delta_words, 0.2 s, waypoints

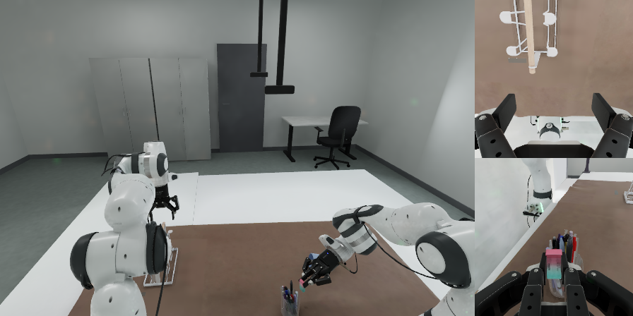R 264 815 738, -81 41 -43, -44 6 90, 20. L -324 639 903, 5 99 -15, 99 -3 13, 88. Camera 976, 0 36 93, 100 0 0

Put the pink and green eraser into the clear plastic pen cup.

R left 15 away 14 tipaway 1 cw 1 tipleft 4 close 20 L open 1
